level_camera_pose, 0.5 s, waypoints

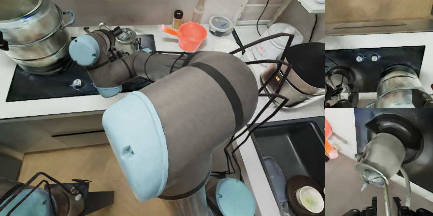R -176 518 597, 3 53 84, -85 46 -26, 29. L -393 321 304, -4 88 46, -100 0 -9, 87. Camera 745, 7 89 44, 100 -8 0
R456630399503553584415546474029 L402580326496588546400500491087

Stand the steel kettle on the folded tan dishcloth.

R453638415502550586416547475030
